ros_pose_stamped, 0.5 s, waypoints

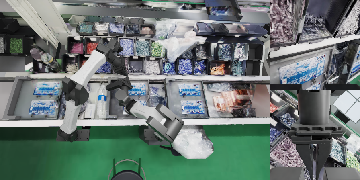R 354 -65 226, 99 3 -12, 10 -80 59, 3. L 373 -60 230, -8 -60 -80, 11 -80 59, 3. Camera 36 -67 956, 31 -6 -95, -1 -100 6
right_pose: {position: {x: 0.3538, y: -0.0650, z: 0.2259}, orientation: {x: 0.708, y: 0.245, z: 0.633, w: 0.195}}
right_gripper: {position: 0.0033}
left_pose: {position: {x: 0.3731, y: -0.0595, z: 0.2299}, orientation: {x: 0.947, y: 0.038, z: -0.053, w: 0.314}}
left_gripper: {position: 0.0033}

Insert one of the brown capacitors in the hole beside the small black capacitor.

right_pose: {position: {x: 0.3537, y: -0.0665, z: 0.2275}, orientation: {x: 0.708, y: 0.241, z: 0.634, w: 0.198}}
right_gripper: {position: 0.0000}
left_gripper: {position: 0.0238}
